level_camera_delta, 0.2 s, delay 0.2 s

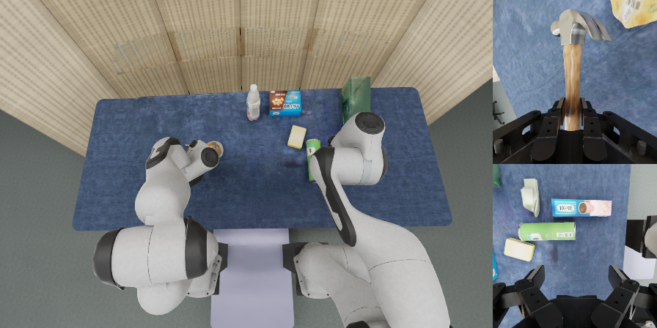R 290 874 295, 0 100 2, -2 2 -100, 85. L -301 1059 352, -52 83 19, 73 55 -41, 20. Camera 1200, -1 95 32, 100 1 0

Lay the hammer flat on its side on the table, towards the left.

L463539525510492506480
